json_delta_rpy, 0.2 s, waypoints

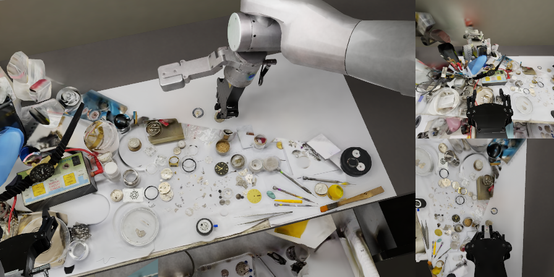R 552 -104 55, 6 20 -98, 96 -28 0, 15. L 460 311 159, 81 -10 -58, -14 -99 -2, 70. Camera 194 105 847, 36 -18 -92, -45 -90 0

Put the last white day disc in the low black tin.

{"right": {"position": {"x": -5.0, "y": -4.7, "z": 5.3}, "rotation": {"roll": -0.3, "pitch": -0.3, "yaw": 0.0}, "grip": 0.00}, "left": {"position": {"x": -0.1, "y": -0.1, "z": 0.2}}}
